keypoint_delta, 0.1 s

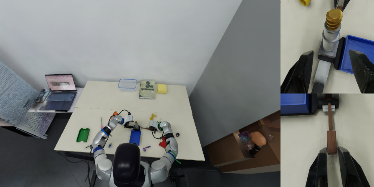R 64 996 386, -70 71 11, 17 1 99, 11. L -81 925 398, 70 71 8, 13 -1 -99, 46. Camera 1021, -2 79 62, 100 2 0

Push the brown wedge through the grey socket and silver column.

R497496503500500510496499488 L500500500500500504501499496
